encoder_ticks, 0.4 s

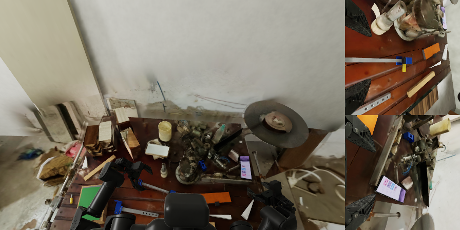R joints 8 -11 -44 -131 27 51 87, 374 -443 125, 74 30 -60, 38 -92 1, 95. L joints -7 47 -5 -113 1 15 -93, 348 190 89, -13 -68 -72, -98 22 -3, 95. Camera -92 34 1226, 68 4 -74, 7 -100 1
2141,1927,1542,560,2353,2625,3036,95,1973,2586,1989,757,2061,2217,988,95

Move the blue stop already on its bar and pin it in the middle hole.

2141,1927,1542,560,2353,2625,3036,95,1969,2587,1962,777,2069,2197,991,95
